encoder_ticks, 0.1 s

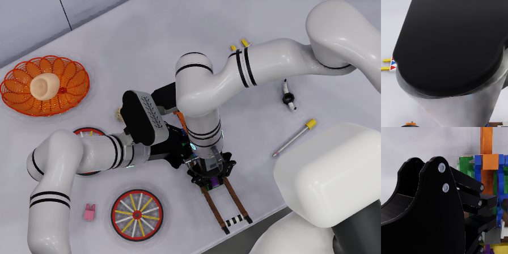R joints 90 116 -146 -45 -83 -76 -111, 231 34 70, -26 2 -97, -14 -99 2, 16. L joints -40 -92 123 61 74 65 267, 316 36 95, -9 -70 -71, -99 11 1, 10. Camera 14 224 1205, 28 -17 -94, -53 -85 0
3067,3364,388,1540,1102,1178,787,16,1594,1001,3451,2738,2895,2787,5087,10

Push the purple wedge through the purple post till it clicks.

3068,3362,385,1539,1102,1181,788,0,1594,1001,3450,2738,2896,2787,5087,0
